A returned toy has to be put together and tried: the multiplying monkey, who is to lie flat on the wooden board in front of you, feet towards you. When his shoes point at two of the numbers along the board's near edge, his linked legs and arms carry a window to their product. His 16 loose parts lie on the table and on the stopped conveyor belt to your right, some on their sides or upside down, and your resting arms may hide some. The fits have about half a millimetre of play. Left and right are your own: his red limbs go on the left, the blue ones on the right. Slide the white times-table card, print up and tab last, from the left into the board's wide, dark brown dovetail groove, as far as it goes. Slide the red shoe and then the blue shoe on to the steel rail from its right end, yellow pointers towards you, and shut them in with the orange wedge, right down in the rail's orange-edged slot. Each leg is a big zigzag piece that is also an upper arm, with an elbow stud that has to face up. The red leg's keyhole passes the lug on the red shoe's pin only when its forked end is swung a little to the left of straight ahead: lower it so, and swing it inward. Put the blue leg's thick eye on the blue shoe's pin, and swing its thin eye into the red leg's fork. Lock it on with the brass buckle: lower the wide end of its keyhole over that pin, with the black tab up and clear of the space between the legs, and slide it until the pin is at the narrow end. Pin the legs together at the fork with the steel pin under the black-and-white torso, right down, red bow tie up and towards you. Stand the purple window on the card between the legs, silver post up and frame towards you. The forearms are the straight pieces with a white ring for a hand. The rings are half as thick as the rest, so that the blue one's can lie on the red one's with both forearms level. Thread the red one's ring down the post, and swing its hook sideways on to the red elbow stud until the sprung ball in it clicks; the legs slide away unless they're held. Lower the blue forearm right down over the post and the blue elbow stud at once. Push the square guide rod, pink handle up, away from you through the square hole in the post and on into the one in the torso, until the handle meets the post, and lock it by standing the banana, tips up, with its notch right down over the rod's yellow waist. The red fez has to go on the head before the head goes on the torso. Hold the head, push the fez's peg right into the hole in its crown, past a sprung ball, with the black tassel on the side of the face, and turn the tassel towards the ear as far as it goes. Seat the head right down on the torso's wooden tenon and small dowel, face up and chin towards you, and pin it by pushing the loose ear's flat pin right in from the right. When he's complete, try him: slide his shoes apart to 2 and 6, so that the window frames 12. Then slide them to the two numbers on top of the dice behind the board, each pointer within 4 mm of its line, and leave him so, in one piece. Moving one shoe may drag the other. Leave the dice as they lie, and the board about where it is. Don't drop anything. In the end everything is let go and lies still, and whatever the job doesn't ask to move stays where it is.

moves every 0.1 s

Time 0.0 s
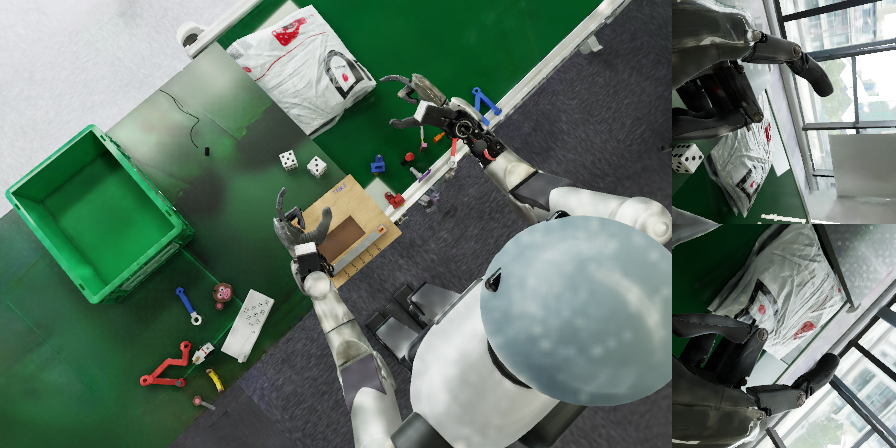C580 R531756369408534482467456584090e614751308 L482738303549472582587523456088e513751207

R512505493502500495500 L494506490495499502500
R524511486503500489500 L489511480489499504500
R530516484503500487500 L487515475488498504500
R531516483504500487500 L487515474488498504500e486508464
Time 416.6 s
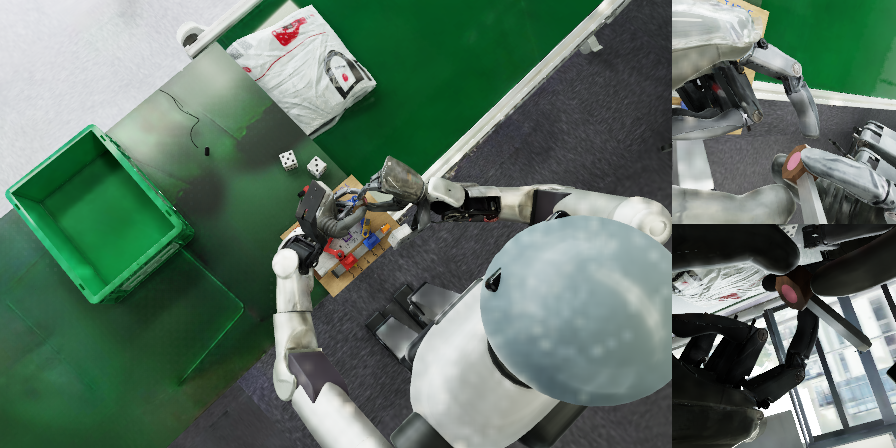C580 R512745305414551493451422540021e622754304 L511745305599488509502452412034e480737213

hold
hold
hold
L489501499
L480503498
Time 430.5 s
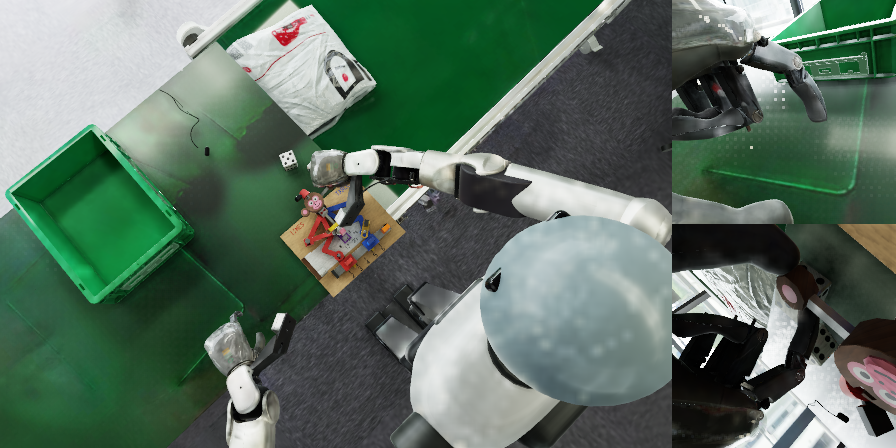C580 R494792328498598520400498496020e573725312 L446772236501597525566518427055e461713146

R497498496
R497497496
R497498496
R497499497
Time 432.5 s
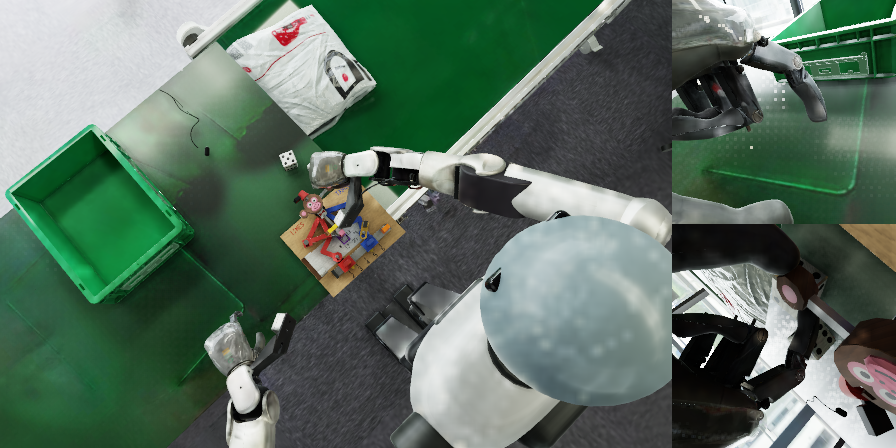C580 R493792327496598519400497495021e573725311 L446772236501597525566518427055e461713146

R500500500500499500517
R500500500500500500507
R502501501
R502502502
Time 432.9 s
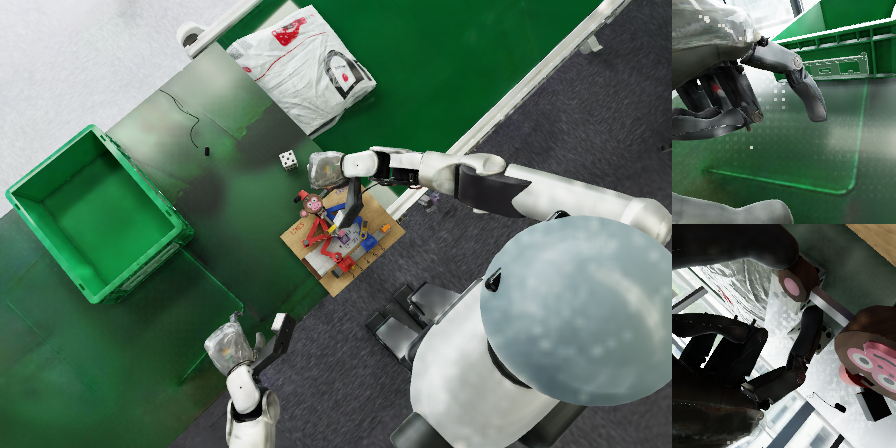C580 R492791327496598519400497494028e573725311 L446772236501597525566518427055e461713146

R502503502
hold
hold
hold
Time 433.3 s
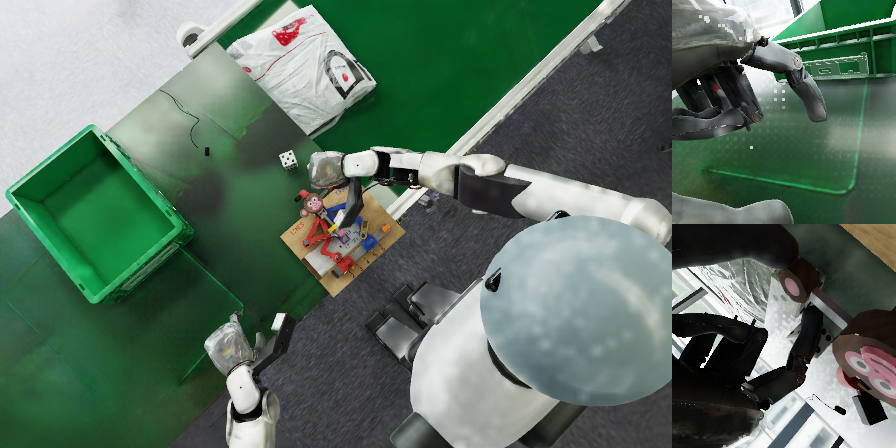C580 R492792326496598519400497494028e572725311 L446772236501597525566518427056e461713146

hold
hold
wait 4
R500485498
R501470497
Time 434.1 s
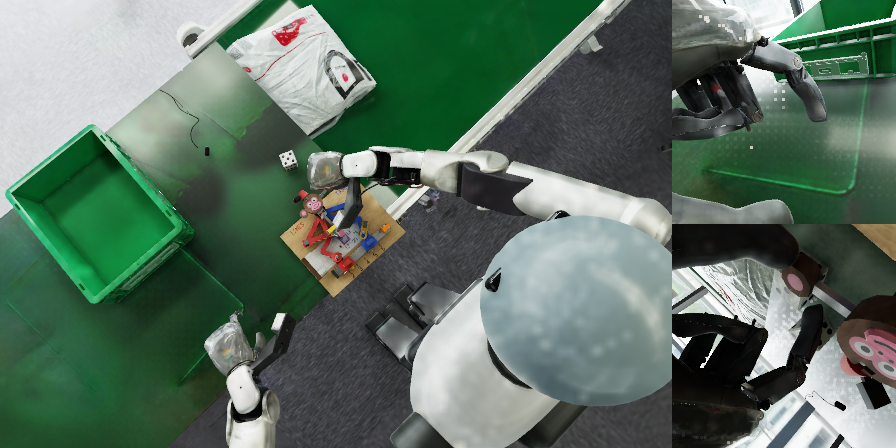C580 R492787325496598519400497494028e576726314 L446772236501597525566518427056e461713146

R512476503495502503500
R521488507491505504500
R529503509488507504518
R529510507487506504518
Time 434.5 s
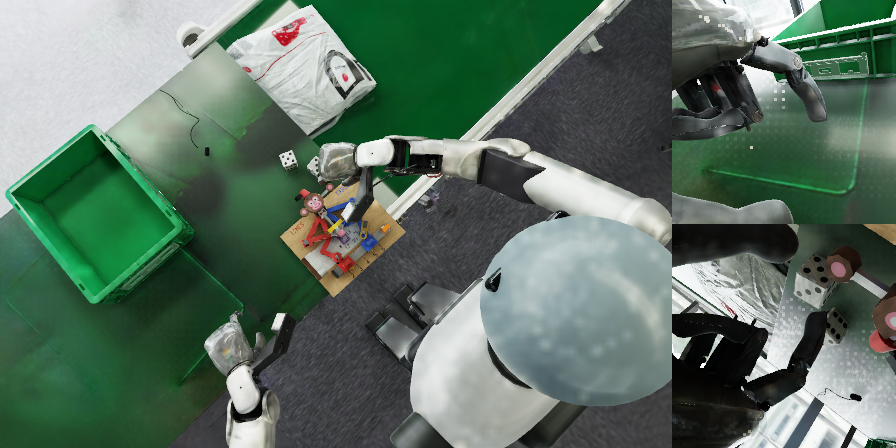C580 R499782326490599506401490501040e588732322 L446772236501597525566518427056e461713146

R524513506491505503509
R519510504492504502522
R516508502492504502521
R515507502494503502510
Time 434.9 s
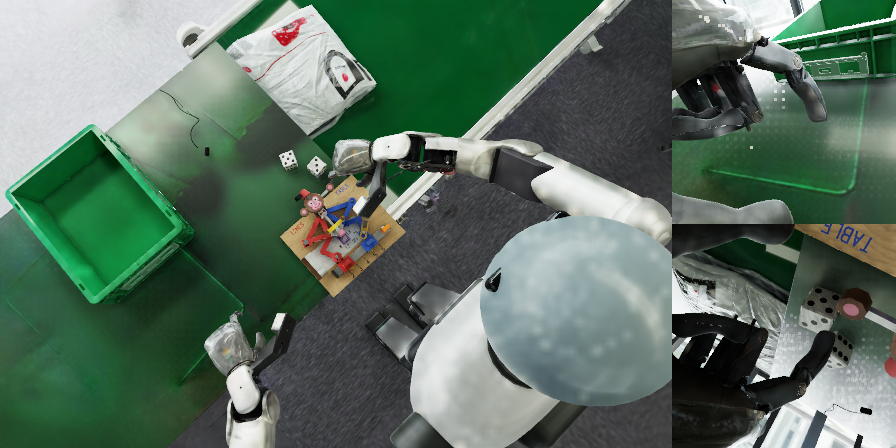C580 R505784328485599495401486508061e597736324 L446772236501597525566518427056e461713146

R512506502495502502500
R510505502496502501521
R509504501497502501521
R508504501497502501511
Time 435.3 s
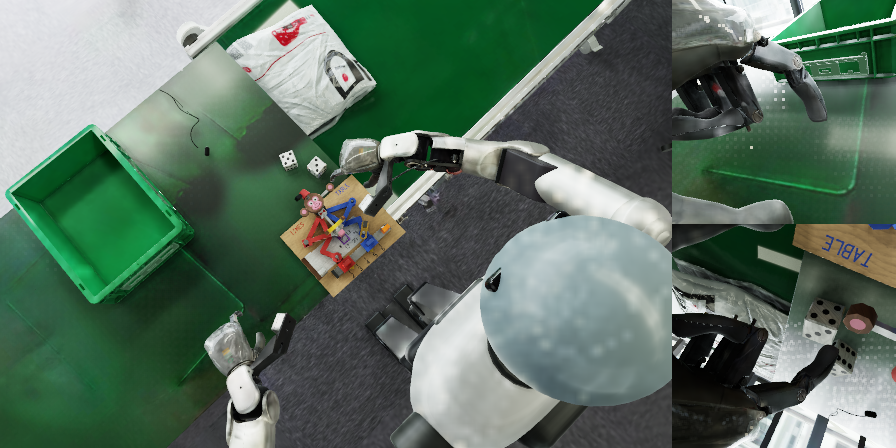C580 R509785328483598490402484511080e601738324 L446772236501597525566518427056e461713146

R508505502496502501500
R508504502496502501500
R507504501
R504502500
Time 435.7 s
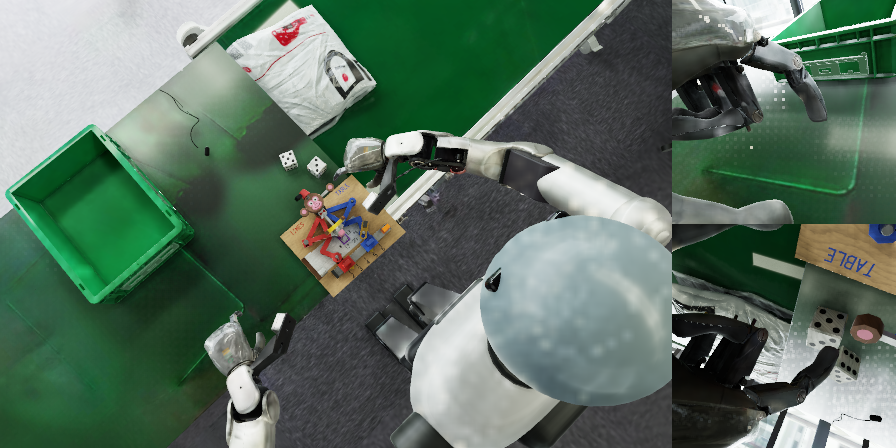C580 R511786328481597487402483513081e603739324 L446772236501597525566518427056e461713146

R502501500
hold
R502501501
R501501501
hold
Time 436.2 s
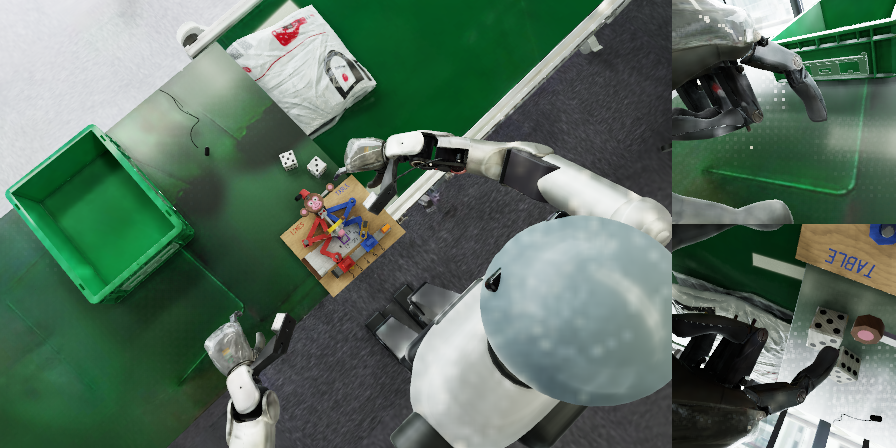C580 R511786328481597487402483513081e603740324 L446772236501597525566518427056e461713146

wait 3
R500509499
R500518498
R499520495
R499517495
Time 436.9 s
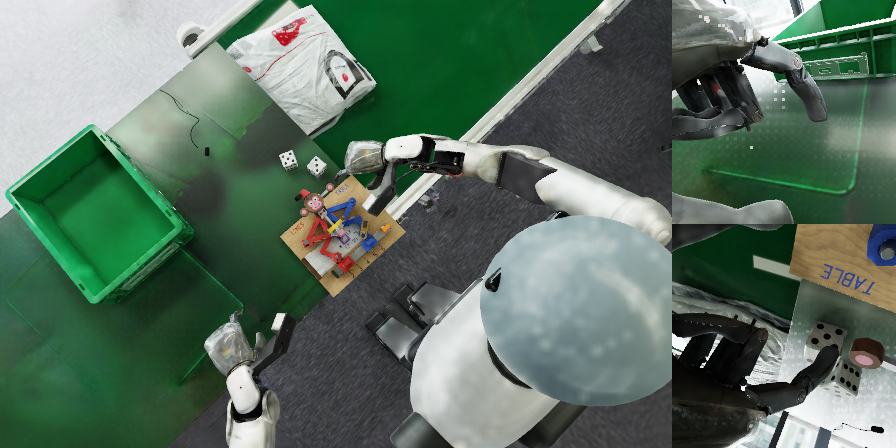C580 R511793329481597487402483514081e601740322 L446772236501597525566518427056e461713146

R499511496
R497504495
R495499493
R494497493
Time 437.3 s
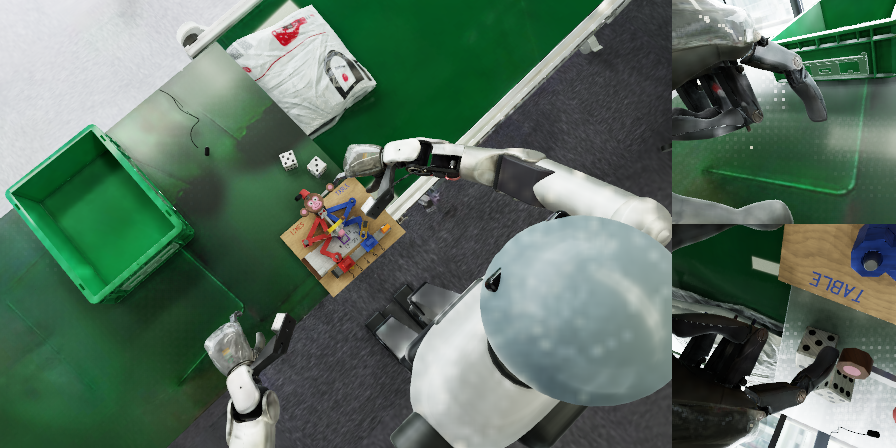C580 R510794327481597486402483514081e600740320 L446772236501597525566518427056e461713146

R495497494
R495496495
R494496494
R493496492
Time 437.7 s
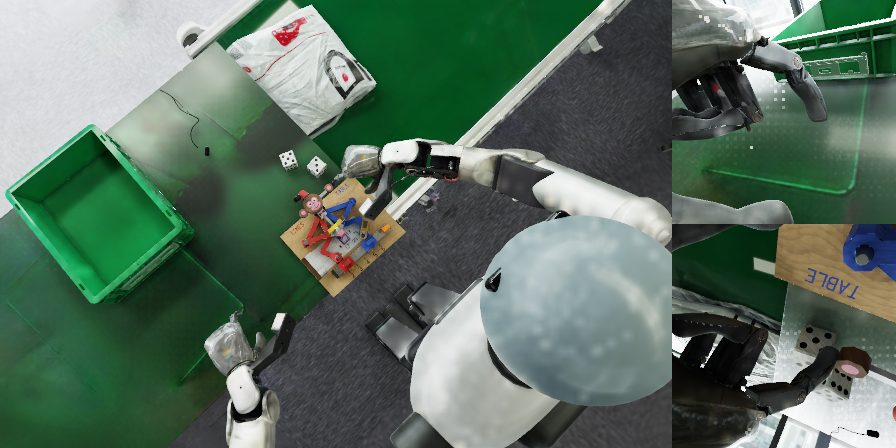C580 R509794326482598487402484515081e599740320 L446772236501597525566518427056e461713146

R492497491
R492497490
R493496491
R494496491499497502500
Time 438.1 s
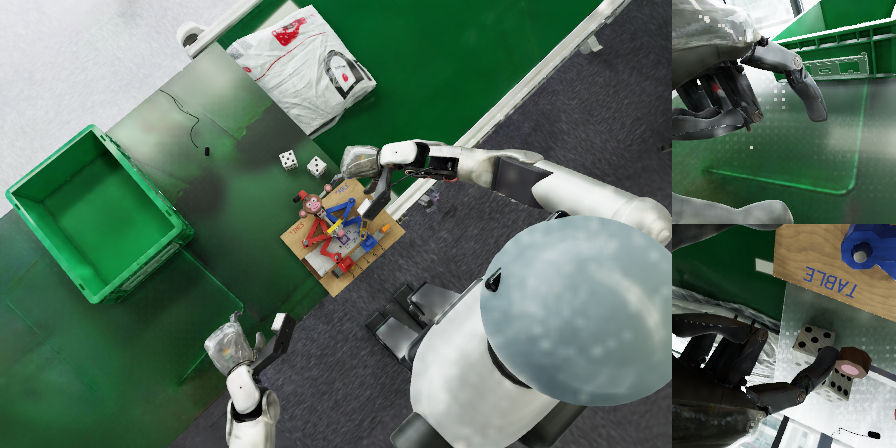C580 R509794326482598487402484515081e598740320 L446772236501597525566518427056e461713146

R495496491499497502500
R495496491
R495496491
R495496491
R495496491
R495496491
R495496491
R495496491
R495496492
R495496492
R495496492
R495496492
R495496492
R496496492
R496496492
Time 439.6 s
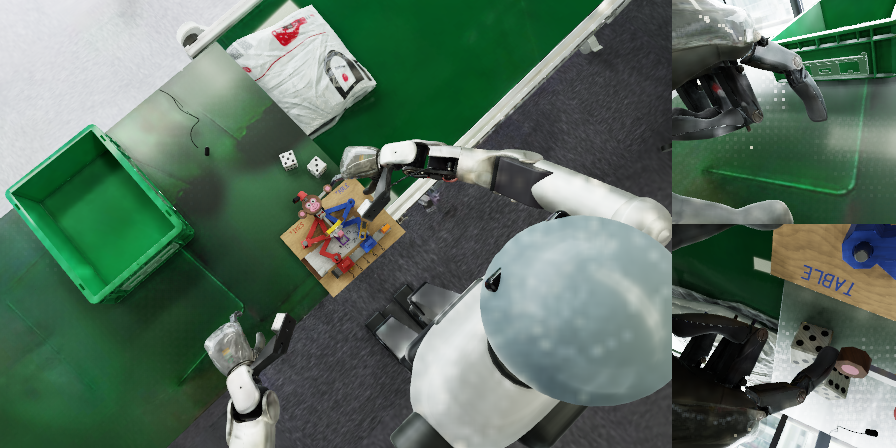C580 R508794326482597487402484515081e598740320 L446772236501597525566518427056e461713146

R496497492
R496497493
R497498494
R497498495
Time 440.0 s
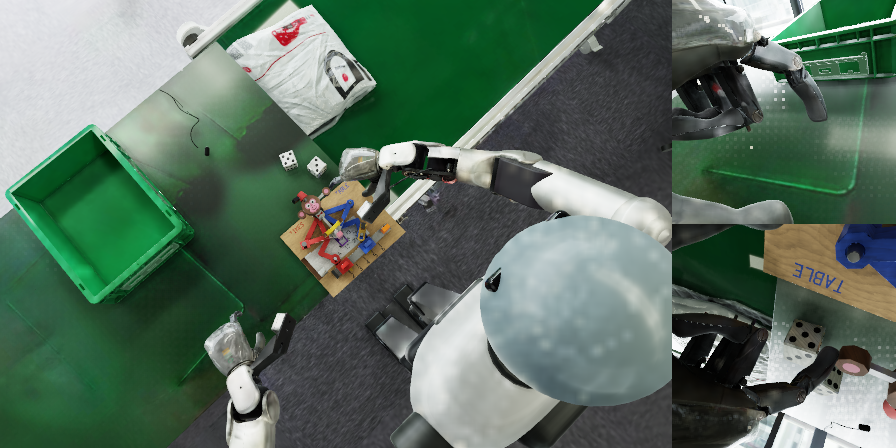C580 R507793324481597486402483513081e598740319 L446772236501597525566518427056e461713146

R499499499
R501500502
R501500502
R501501503
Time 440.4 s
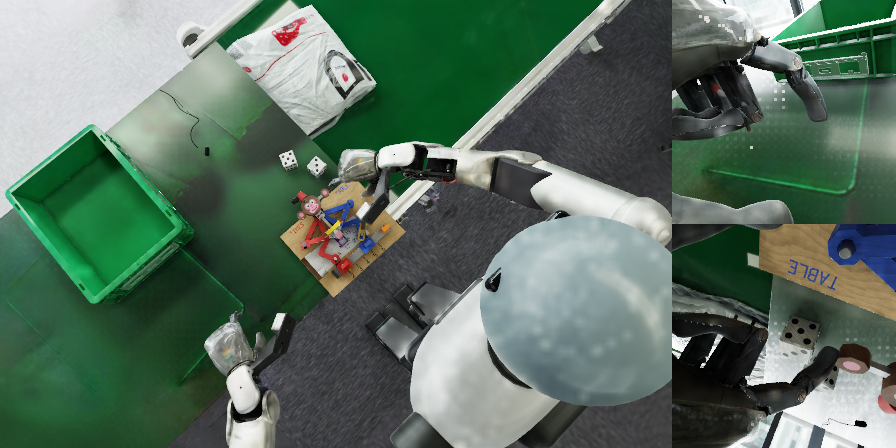C580 R507793323481597486402482513081e597740319 L446772236501597525566518427056e461713146

R501501502
R501501502
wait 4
R497499499
R495499497
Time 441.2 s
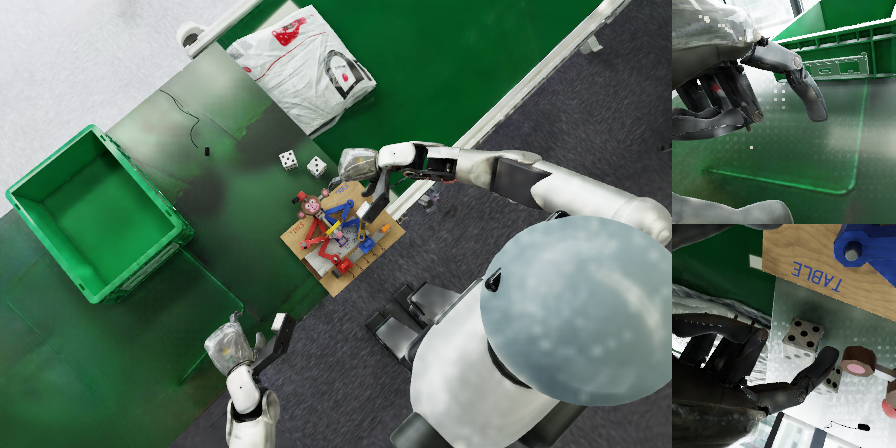C580 R507793324481597486402483513081e597740319 L446772236501597525566518427056e461713146

R493498494
R494499494
R495499494
R495499494
